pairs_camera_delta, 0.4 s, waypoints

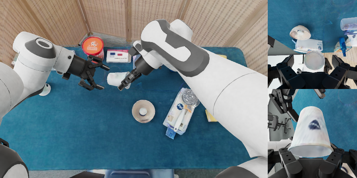R -41 -16 687, -65 60 45, 34 -30 89, 66. L -126 -47 697, 80 35 49, 19 -92 35, 85. Camera 854, 1 -36 -93

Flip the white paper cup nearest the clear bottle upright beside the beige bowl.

R: position x=-24 y=+47 z=+0 rotation rx=-16.9 ry=+23.6 rz=+7.9 grip=-1 | L: position x=-170 y=-3 z=+12 rotation rx=-0.2 ry=-4.9 rz=-8.4 grip=+1
